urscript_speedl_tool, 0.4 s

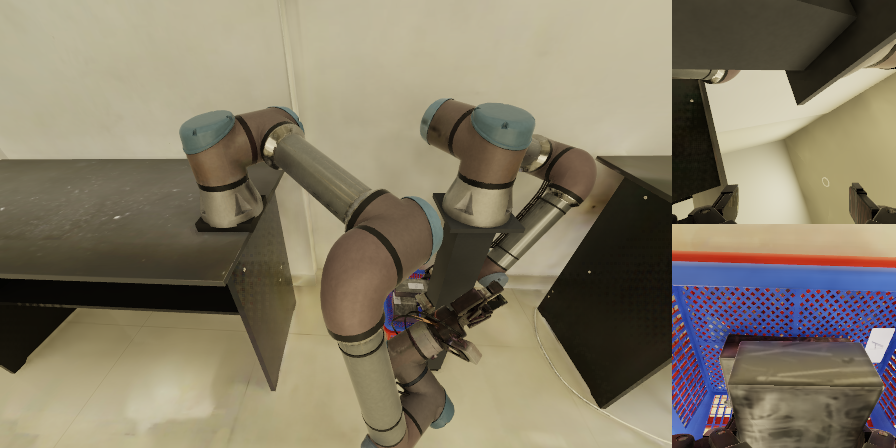R 347 941 779, -61 79 6, -9 0 -100, 78. L 343 468 375, 81 -55 20, -49 -82 -28, 87. Camera 1115, -2 59 81, 100 3 0

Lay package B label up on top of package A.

speedl(in_tool([0.017, -0.001, 0.054, 0.00, 0.00, 0.00]), a=5) # right
rq_move(142) # right
speedl(in_tool([0.000, 0.000, 0.000, 0.00, 0.00, 0.00]), a=5) # left
rq_move(0) # left
